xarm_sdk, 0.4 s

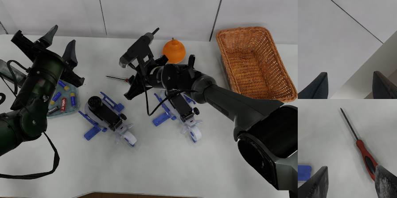R 441 71 111, 40 50 -77, 81 -58 5, 39. L 397 223 319, 99 -6 -11, 12 63 77, 43. Camera 16 0 761, 48 4 -88, 7 -100 0
right.set_servo_cartesian([441.2, 70.6, 110.9, 176.3, -39.4, 57.0])
right.set_gripper_position(336)
left.set_servo_cartesian([397.3, 223.3, 319.4, 98.4, 39.1, 92.0])
left.set_gripper_position(366)

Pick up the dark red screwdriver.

right.set_servo_cartesian([481.8, 67.5, 67.0, 179.8, -35.4, 67.0])
right.set_gripper_position(309)
left.set_servo_cartesian([397.3, 223.4, 319.3, 98.4, 39.1, 92.0])
left.set_gripper_position(361)
